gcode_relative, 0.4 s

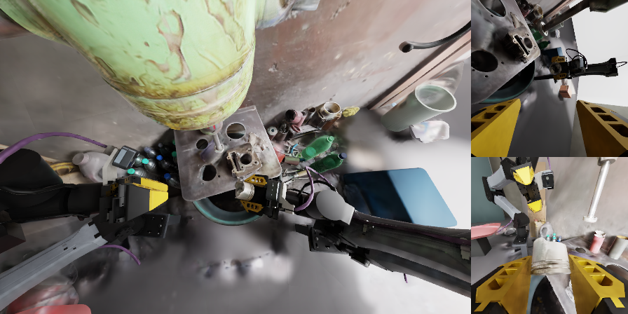R 121 -26 169, 17 99 -1, 98 -17 6, 47. L 98 165 250, 22 -86 -45, -28 -50 82, 78. Camera 69 -11 551, 37 5 -93, 7 -100 -3

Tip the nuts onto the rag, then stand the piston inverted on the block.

T1 G91 G1 X68.9 Y-83.2 Z-13.6 A-1.6 B3.2 C1.0 S29.6
T2 G91 G1 X1.0 Y-0.2 Z0.1 A-0.1 B0.0 C0.5 S78.3
